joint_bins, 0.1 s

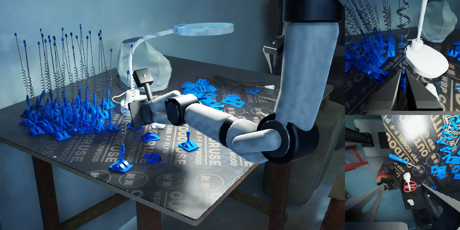R joints -55 72 -74 -141 -6 58 -56, 314 -177 147, 4 0 -100, 100 1 4, 89. L joints 5 11 -9 -98 6 18 -5, 595 135 47, 91 -23 -34, -24 -97 0, 10. Camera -210 805 486, 64 -65 -40, -71 -70 -1

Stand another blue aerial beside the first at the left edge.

128 128 128 128 128 128 128 252 132 132 128 116 131 134 130 9
